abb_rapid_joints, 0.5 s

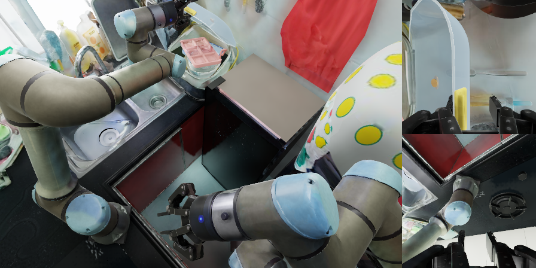R joints 137 -145 117 -96 -63 -50, -43 26 460, -1 67 -74, -96 -21 -17, 32. L joints 66 -67 92 -193 -107 94, 744 25 434, 73 -65 -21, 16 -14 98, 49. Camera -107 -45 970, 48 2 -88, 6 -100 1
T_ROB_R: MoveAbsJ [137.3,-144.8,117.5,-96.2,-62.8,-49.6], vmax, fine, tool0;
T_ROB_R: g_MoveTo 31.9;
T_ROB_L: MoveAbsJ [65.7,-66.5,92.4,-193.4,-107.4,94.4], vmax, fine, tool0;
T_ROB_L: g_MoveTo 48.7;

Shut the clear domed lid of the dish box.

T_ROB_R: g_MoveTo 31.5;
T_ROB_L: MoveAbsJ [66.6,-67.9,97.7,-196.9,-108.2,94.7], vmax, fine, tool0;
T_ROB_L: g_MoveTo 65.0;
